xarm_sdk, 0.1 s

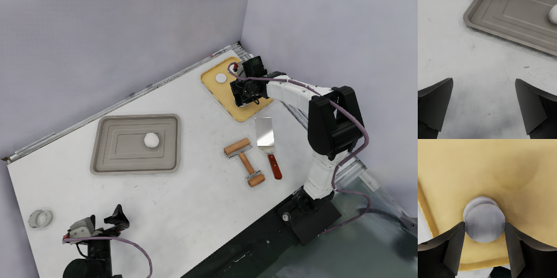R 468 -381 33, 51 -8 -85, -15 -99 0, 55. L 350 286 71, 95 -20 -24, -19 -98 7, 89. Camera 158 -2 759, 30 -20 -93, -55 -84 0
right.set_servo_cartesian([468.2, -380.5, 32.7, 179.7, -31.3, -8.6])
right.set_gripper_position(525)
left.set_servo_cartesian([349.7, 286.4, 70.8, 163.5, -75.3, 5.0])
left.set_gripper_position(850)

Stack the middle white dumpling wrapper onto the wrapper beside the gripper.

right.set_servo_cartesian([470.1, -379.6, 44.4, 179.4, -32.7, -8.7])
right.set_gripper_position(383)
left.set_servo_cartesian([349.8, 286.4, 71.0, 163.5, -75.3, 4.9])
